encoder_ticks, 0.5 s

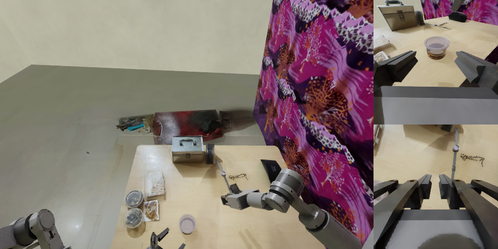R joints 110 -81 -117 -107 10 89 31, 461 -179 112, 45 17 -88, 35 -94 -1, 15. L joints 60 89 43 -80 44 88 -128, 316 45 56, 70 -57 -42, -63 -78 0, 73. Torso joints 45. Base. Camera 104 -1 886, 73 0 -68, 0 -100 0
3298,1123,715,832,2158,3055,2396,15,2730,3059,2532,1142,2547,3053,586,73,45,0,0,2048

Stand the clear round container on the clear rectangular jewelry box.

3298,1123,715,832,2158,3055,2396,13,2705,3091,2521,1236,2516,2971,542,74,45,0,0,2048
